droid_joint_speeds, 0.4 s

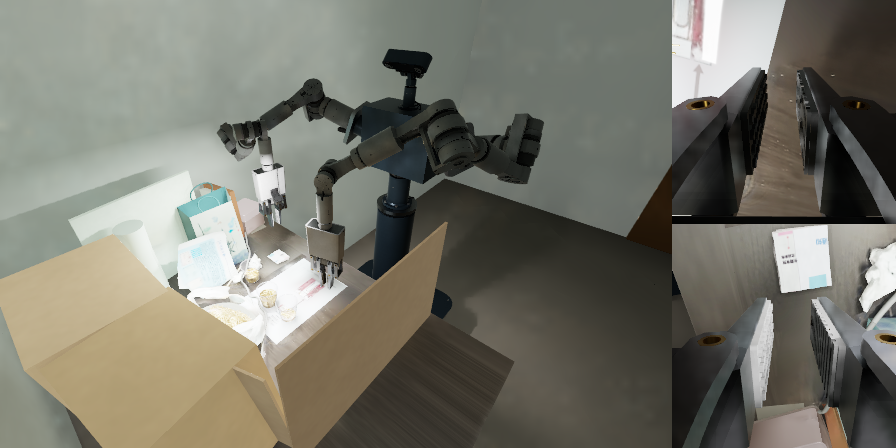R joints -32 70 66 -101 66 124 -15, 410 -210 147, 0 0 -100, 99 -15 0, 20. L joints -32 81 35 -78 -138 56 102, 477 102 106, 0 0 -100, -27 96 0, 15. Camera 969 581 779, -61 -55 -56, -67 74 0

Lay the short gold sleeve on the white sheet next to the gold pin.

done
